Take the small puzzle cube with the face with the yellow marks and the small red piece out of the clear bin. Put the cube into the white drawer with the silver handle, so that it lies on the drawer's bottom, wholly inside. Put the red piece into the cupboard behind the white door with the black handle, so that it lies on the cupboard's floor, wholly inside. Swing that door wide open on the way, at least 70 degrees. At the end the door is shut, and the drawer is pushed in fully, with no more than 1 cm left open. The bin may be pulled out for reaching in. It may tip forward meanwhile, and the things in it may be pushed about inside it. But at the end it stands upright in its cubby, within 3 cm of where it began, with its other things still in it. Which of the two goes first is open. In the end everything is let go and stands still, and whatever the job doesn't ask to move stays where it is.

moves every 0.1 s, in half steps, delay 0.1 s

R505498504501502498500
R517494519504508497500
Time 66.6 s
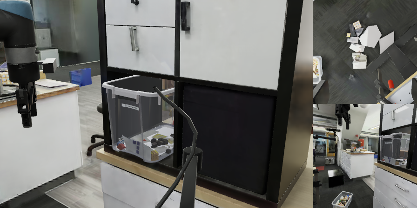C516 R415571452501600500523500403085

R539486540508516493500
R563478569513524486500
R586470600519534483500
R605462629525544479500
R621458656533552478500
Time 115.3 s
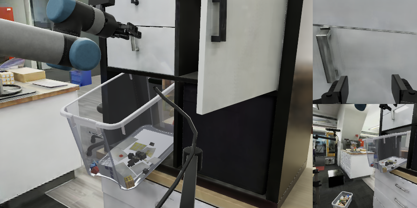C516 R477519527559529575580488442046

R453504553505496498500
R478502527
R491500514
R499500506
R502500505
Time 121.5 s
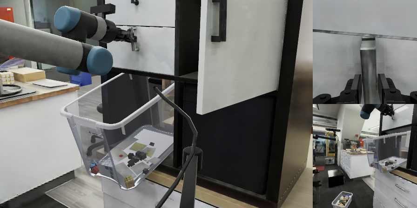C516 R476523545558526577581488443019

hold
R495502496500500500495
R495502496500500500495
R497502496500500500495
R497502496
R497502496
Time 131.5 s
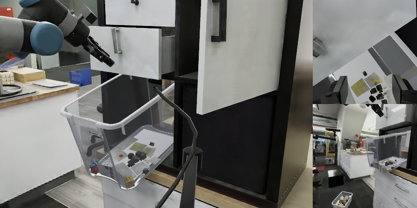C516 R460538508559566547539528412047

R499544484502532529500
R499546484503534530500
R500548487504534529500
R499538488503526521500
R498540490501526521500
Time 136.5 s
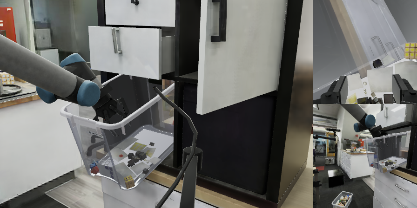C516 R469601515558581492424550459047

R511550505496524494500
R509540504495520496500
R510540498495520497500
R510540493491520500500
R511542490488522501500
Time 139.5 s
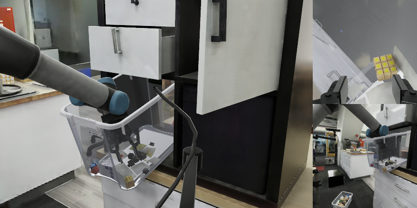C516 R474627511533583454406526480047

R494504495490502513500
R494502495488502512500
R494502495487502514500
R494502495487502514500
R494502495490502513500
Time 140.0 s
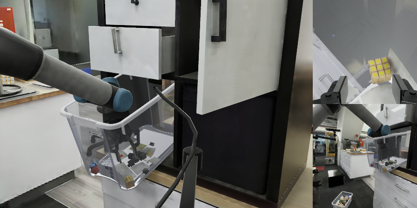C516 R473627511527582450404520480047

R495502496491500509500
R497502496495500506500
hold
hold
hold
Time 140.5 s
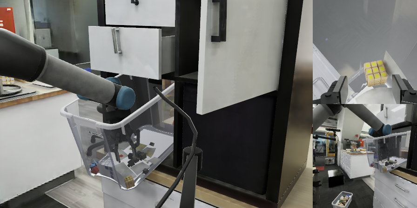C516 R472627510524581446403515480047

hold
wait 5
R500512500497500501500
R501524498493502501500
R501534498489502504500
R501532498489502504500
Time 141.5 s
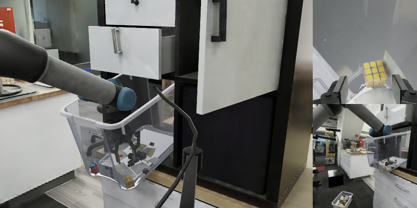C516 R472629510522581445403513480047

R499536497489502504500
R499536497489500504500
R500536496488500503500
R499536497488500503500
R499528497490500502500
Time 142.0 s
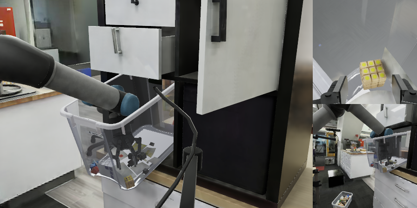C516 R473634509520578441403510480047

R498526499492500503500
R498524499493500501500
R498524499493500501500
R498522499493500501500
R497522501493500501500
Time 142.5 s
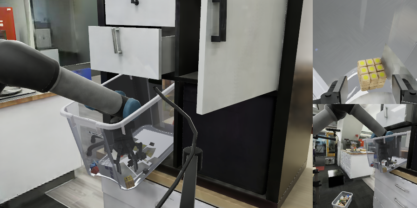C516 R473638508519575437402508480047

R497520501493500501500
R497518501493500501500
R497514501
R498510499494500499500
R501508498494500499500
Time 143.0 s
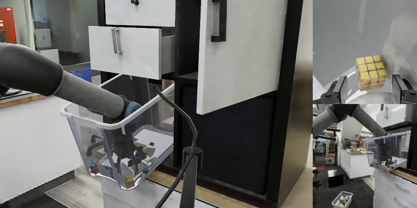C516 R473641508518573435402506480047

R502506496492500498500
R502506496493500497500
R502506496493500497500
R502504496495500497500
R502504496495500497500
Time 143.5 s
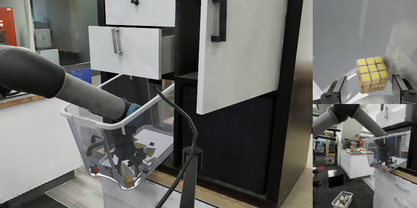C516 R474643507518571432402506480047

R502504496495500497500
R504502497495500497500
R504502497495500497500
R504502497495498497500
R504502495495498497500
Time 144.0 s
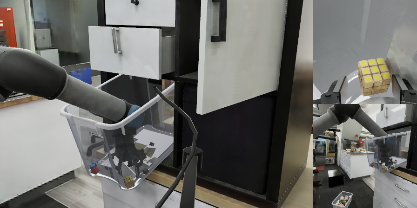C516 R474643506519569430402507480047

R504502495495498497500
R503502495493500497500
R503502495493500497500
R502500496495500497500
R501500498496500498460
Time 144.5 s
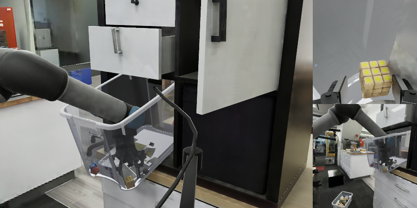C516 R475644505520567428402507480047

R500500500498500499460
R499500502498500499460
hold
R499500502500500500467
R499500502500500500472
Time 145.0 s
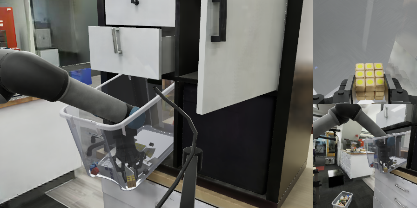C516 R476644505520566427402508480028

R499500502500498500472
R497500501500498500472
hold
hold
hold
hold
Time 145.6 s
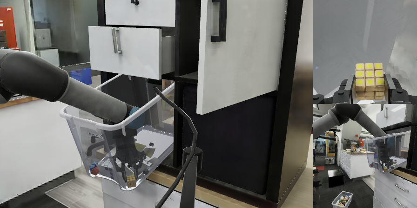C516 R476644505521566427402508479028

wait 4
R493492506511498501490
R488482512519494502490
R483468517528492502490
R481456517531490504490
R481438517530492501490
R482424516527496499490
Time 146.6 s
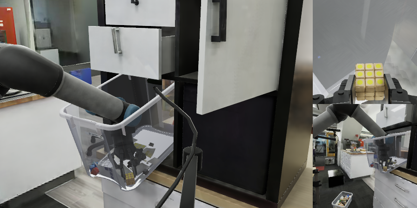C516 R474641507522572434403509477028

R484416515529498496490
R486412516530502492490
R496428514533498480490
R507446514538496471490
R507440512538488462490
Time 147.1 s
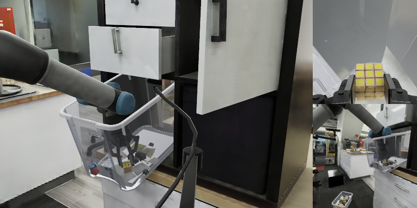C516 R472630510525580446404516478028

R506428511536482455490
R498408514536474455490
R491390520537468458490
R483376517534460470490
R477368511532452480490
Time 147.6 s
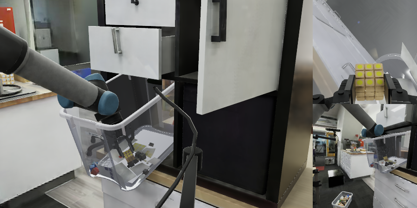C516 R473620512547581466412539474028

R470360499527446490490
R464356487520440500490
R453348478513438506490
R446342470507438510490
R433338469499440511490
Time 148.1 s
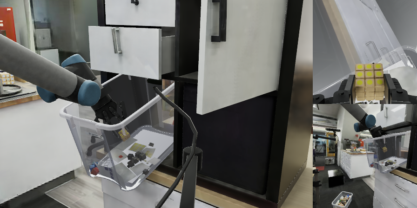C516 R468600513556582491424547456028

R446374475497456507490
R438372473492458507490
R435370478489456504490
R428358479485452499490
R434356485485446495490
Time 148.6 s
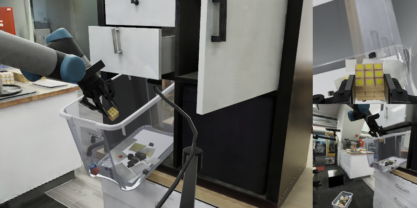C516 R459579509553585503436543436028

R442358488485442491490
R455370492484440488490
R468380494484438486490
R481390498485438484490
R490398498486436482490
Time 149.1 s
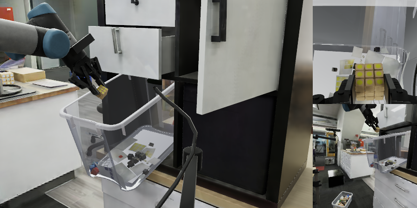C516 R451560508554583512460538417028

R498402499487438481490
R504406500487438481490
R508406502488438479490
R511408501486438478490
R513408501486438478490
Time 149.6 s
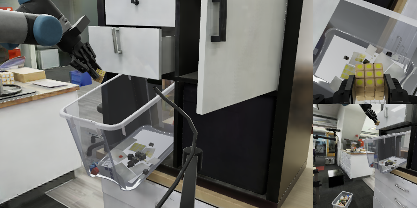C516 R450547508556579524492534406028

R515408501486440478490
R517406501486440478490
R518406500486440478490
R520402500487440476490
R521402499485440475490
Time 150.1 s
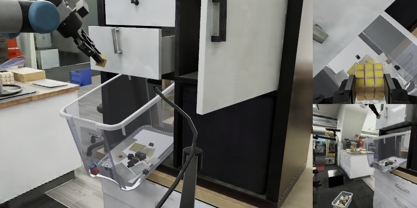C516 R452534509554576536526525407028

R522396499485440475490
R523392502484440477490
R528378511484440477490
R532368522483440479490
R541364548484444482490
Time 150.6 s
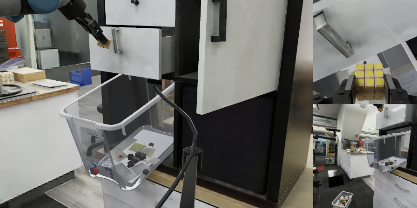C516 R456519510550573546556513418028

R550364572484450486490
R547394575489462490490
R541424568492474494490
R535452556495484497490
R528470548496490498490
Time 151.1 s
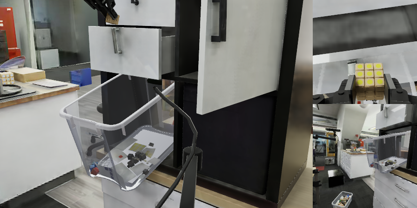C516 R462502520543573552575503434028

R525480545496494500490
R522484543496494500490
R522486543496494500490
R519488540496496500490
R518492537
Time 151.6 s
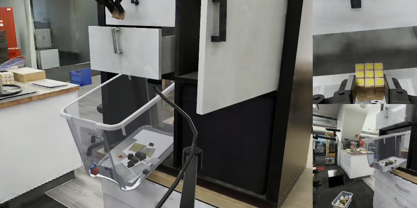C516 R466499527542574552577501437028

R518496533497496501490
R515500529
R514502526
R512502526
R511502523498498499490
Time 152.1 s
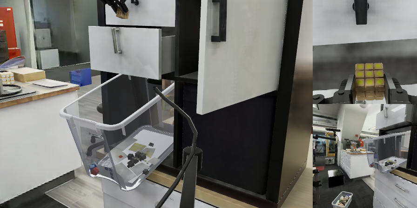C516 R469498532540575552578501438028

R510502522
R509502519
R508502517497498501490
R507502514
R507500514
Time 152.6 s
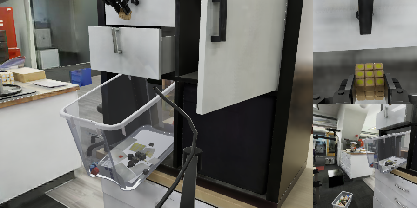C516 R471499535540576552579500438028

R506500511
R506500511
R505500509
R503500508
R504500506
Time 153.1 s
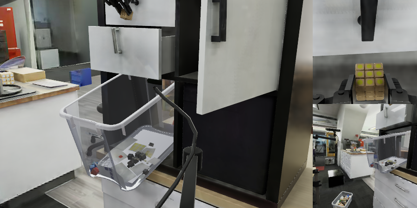C516 R472499537540576551579500439028

R504500506500498500490
R504500506
R504500506
R504500506
R504498506
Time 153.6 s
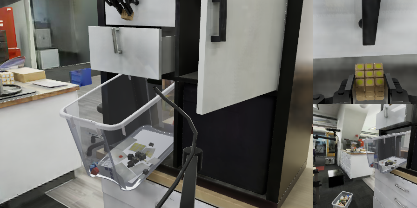C516 R472500538539576552579500439028

R502498505
R501498507
R501500507
R502500505
R500500504
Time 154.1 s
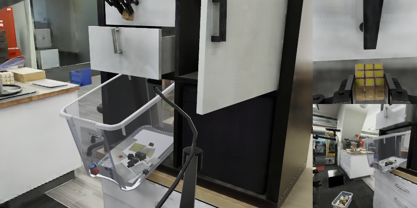C516 R473500539539576552580500440028

hold
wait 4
R502510501497498501490
R504522502495498502490
R506534505494498504490
R508542506493500506490
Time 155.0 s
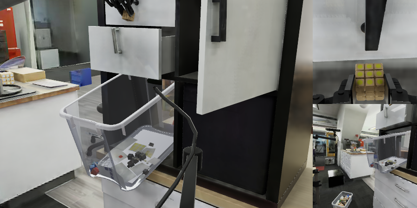C516 R473501540539577551580500440028

R508548506493500506490
R508552506493500506490
R507554508493500506490
R507552508493500506490
R501548498493500506490
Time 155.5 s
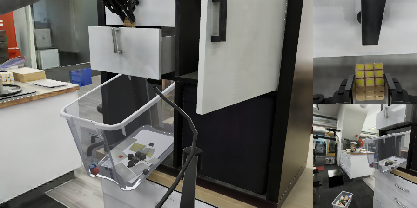C516 R474507541537579549580500440028

R494544489493500506490
R487542481494498504490
R486534478494498504490
R480522471
R478512467
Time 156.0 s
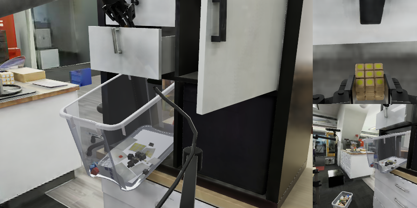C516 R473514540534582546580500440028

R476506462
R473502459
R475502459
R474502457
R474502457
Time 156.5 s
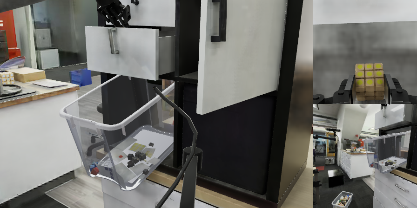C516 R469514535534582546580500441028

R473502459
R475502459
R478502463
R479502466
R483502470
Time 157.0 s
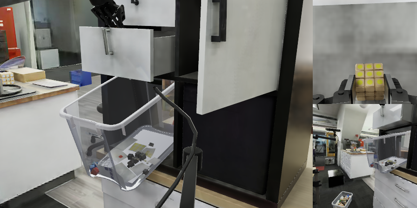C516 R465514530534582546580500441028

R484502473
R486502474
R487502476
R489502477
R488502479
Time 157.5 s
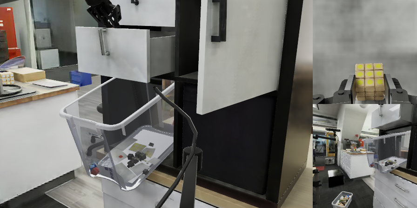C516 R463514526534582546580500441028

R490502480
R491502481
R492502483
R492502483
R493502486
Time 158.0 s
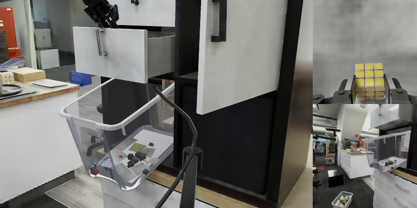C516 R461514524534582546580500441028

R493502486
R495502487
R495502487
R497502488
R497502488
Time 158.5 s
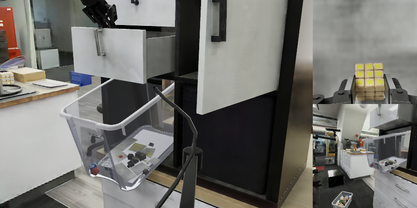C516 R460514523534582546580500441028

R496502489
R496502489
R496502489
R496502489
R497502488
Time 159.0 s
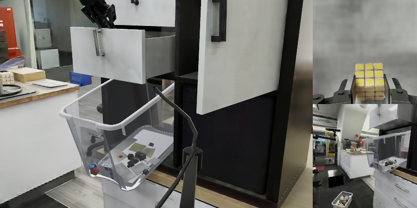C516 R460514522534582546580500441028

R497502488
R498502490
R498502490
R499502493
R501502494
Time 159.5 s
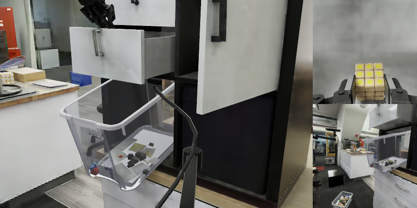C516 R459514521534582546580500441028

R501502494
R500502496
R502502496
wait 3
R509502509
R516502518
R522502528
R526502534
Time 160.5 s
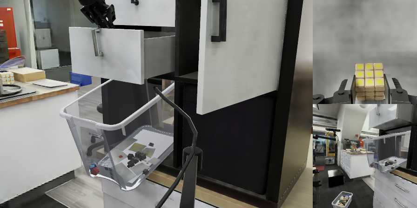C516 R460514521534582546580500441028

R528500540
R520500532
R520506532
R519514531497500501490
R520520532
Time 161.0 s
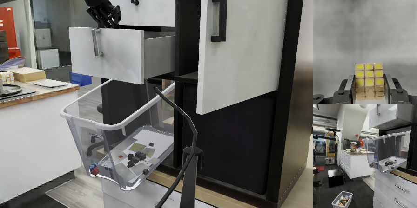C516 R463515525534582545580500440028

R520524533496500503490
R521528534496500505490
R521530534496500505490
R521530534494500504490
R520532533494500504490
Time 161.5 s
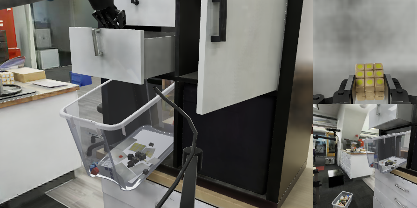C516 R467519530532584544580500440028

R518534533494500504490
R517536530496500505490
R515538529
R515538529496500503490
R514536526496500503490
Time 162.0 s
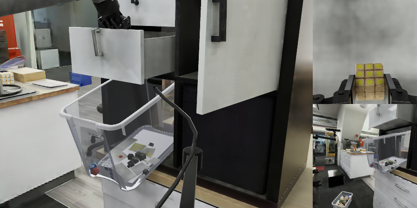C516 R470524534531586541580500440028

R514534526
R511528523496500503490
R510526520
R509524519
R507524519497500501490
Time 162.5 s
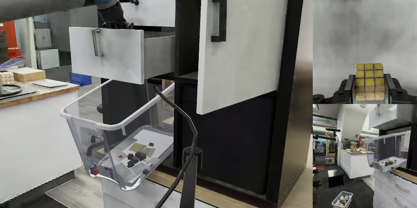C516 R472529537529587540580500440028

R508522517
R506520516
R506518516497498501490
R507516514
R505516513
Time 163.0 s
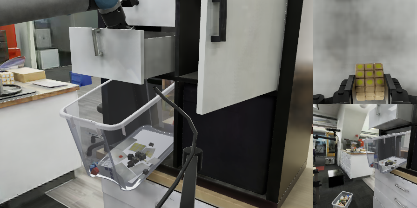C516 R473533538529588538580500440028

R503514512
R503512512
R503510512
R501510512
R502508510500500500490
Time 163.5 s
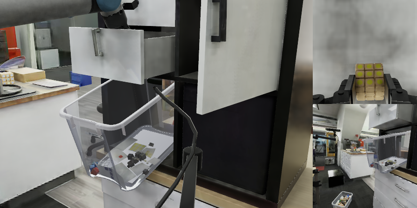C516 R474535539528588538580500440028

R500508509
R501508507
R501510507
R499510506
R499512506
